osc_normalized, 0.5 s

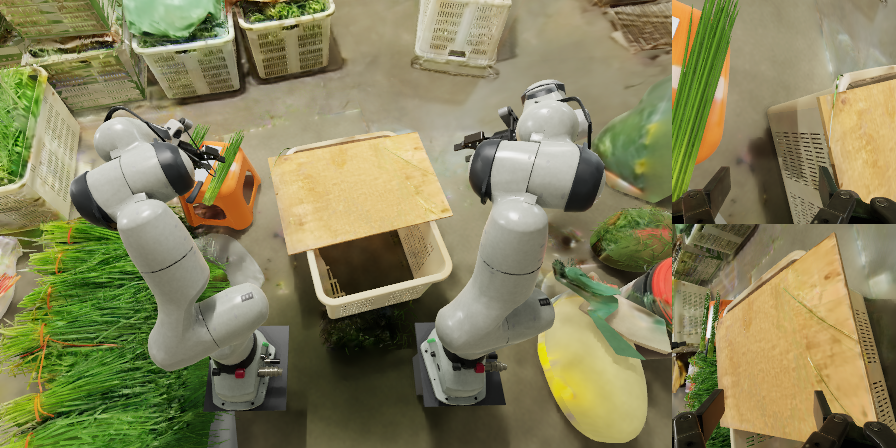R 572 -379 202, 22 72 -66, 1 -67 -74, 76. L 627 440 93, 22 -60 -77, -5 -79 61, 76. Camera -197 45 1205, 46 -1 -89, -2 -100 0

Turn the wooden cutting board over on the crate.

[0.214, -0.003, -0.339, 0.296, 0.097, 0.045, -0.73, -0.282, -0.358, 0.015, -0.306, 0.104, 0.031, -0.72]
